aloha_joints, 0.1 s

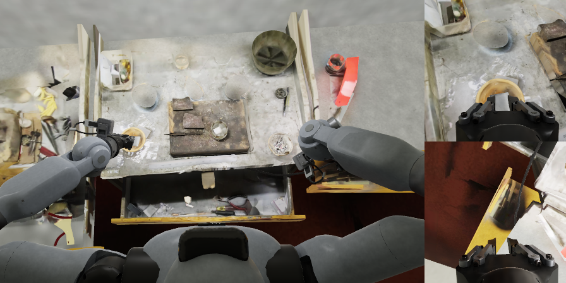R joints -84 -55 35 129 18 -28 -62, 319 -418 190, 7 -52 -85, 91 39 -16, 20. L joints 134 13 -79 -119 -110 29 -32, 462 283 70, 49 -14 -86, -24 -97 2, 22. Camera 44 2 1150, 34 -1 -94, -3 -100 0
[2.338, 0.222, -1.377, -2.085, -1.925, 0.503, -0.567, 0.25, -1.462, -0.961, 0.614, 2.251, 0.314, -0.490, -1.081, 0.23]

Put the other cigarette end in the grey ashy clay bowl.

[2.338, 0.220, -1.377, -2.087, -1.921, 0.506, -0.565, 0.24, -1.462, -0.961, 0.614, 2.251, 0.314, -0.490, -1.081, 0.23]
